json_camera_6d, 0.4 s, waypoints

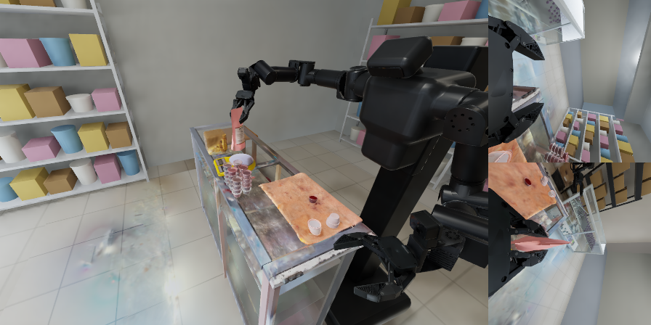R -34 -197 916, -29 88 -36, -93 -18 32, 33. L 230 261 486, -96 25 12, -3 -52 85, 103. Camera 618, 0 -86 -51
{"right": {"position": [-0.034, -0.197, 0.916], "rotation": [-0.217, -0.432, -0.875, -0.931, -0.177, 0.318], "gripper": 0.033}, "left": {"position": [0.230, 0.261, 0.486], "rotation": [-0.273, -0.815, -0.511, -0.030, -0.524, 0.851], "gripper": 0.103}}

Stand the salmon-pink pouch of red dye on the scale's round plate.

{"right": {"position": [-0.011, -0.249, 1.025], "rotation": [-0.246, -0.348, -0.905, -0.925, -0.195, 0.326], "gripper": 0.000}, "left": {"position": [0.230, 0.261, 0.486], "rotation": [-0.273, -0.815, -0.511, -0.030, -0.524, 0.851], "gripper": 0.103}}
